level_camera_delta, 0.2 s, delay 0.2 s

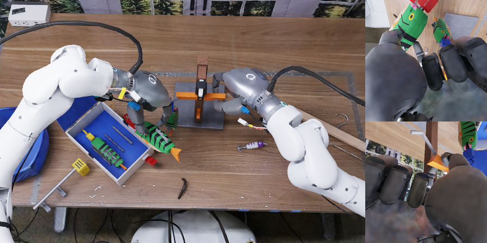R 82 887 458, -32 94 14, -5 13 -99, 10, tips -67 -152 222, -66 -169 224, -35 -148 128, -15 -150 123, 1 -156 118. L -77 898 377, -16 95 -28, 67 31 67, 26, tips -57 153 220, -57 188 220, -27 155 120, -5 155 118, 13 161 109. Camera 1195, 0 92 40, 100 0 0

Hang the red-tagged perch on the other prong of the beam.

R500500500500500500490i500500500 L543501473516519513474
